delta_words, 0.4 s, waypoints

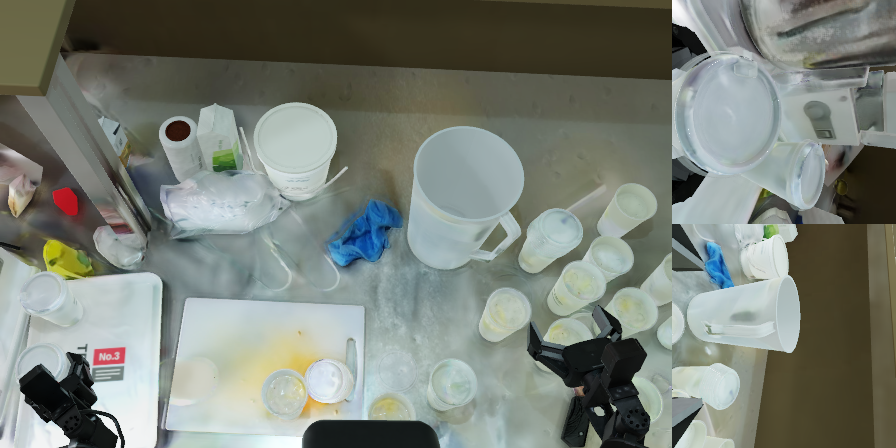R 383 975 319, -22 26 94, 97 -1 23, 107. L -520 1186 261, -61 50 62, 71 0 70, 77. Camera 1268, 1 90 44, 100 -1 0

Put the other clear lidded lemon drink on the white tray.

L right 1 down 2 tipaway 0 open 30
